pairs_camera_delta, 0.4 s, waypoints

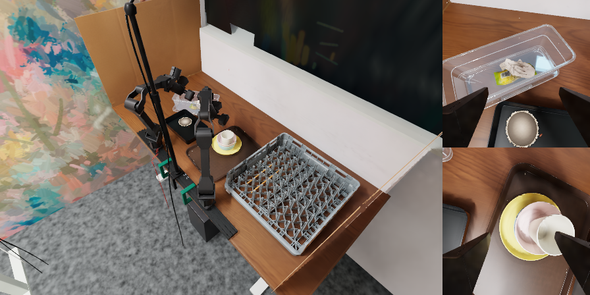R -24 -141 1384, 31 46 83, 83 30 -48, 80. L -217 -339 1519, 42 11 90, 78 47 -42, 86. Camera 1100, 0 -67 -75

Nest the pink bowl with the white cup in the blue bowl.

R: position x=-4 y=+13 z=-52 rotation rx=+10.4 ry=-18.6 rz=-15.4 grip=+6 | L: position x=+0 y=+0 z=+0 rotation rx=-0.1 ry=+0.1 rz=-0.4 grip=+1
